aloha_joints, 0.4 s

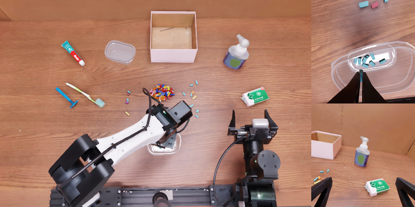R joints -3 1 0 -5 2 -12, 242 -269 178, 99 -9 -10, -7 -98 21, 91. L joints -51 102 65 -55 0 -36, 187 18 62, -1 2 -100, -26 -97 -1, 4. Camera 24 31 909, 34 0 -94, -2 -100 0
[-0.885, 1.775, 1.130, -0.958, 0.001, -0.635, 0.04, -0.048, 0.017, -0.001, -0.082, 0.031, -0.206, 1.00]

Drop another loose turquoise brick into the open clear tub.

[-0.903, 1.774, 1.119, -0.935, 0.002, -0.652, 0.26, -0.048, 0.017, -0.001, -0.082, 0.031, -0.206, 1.00]
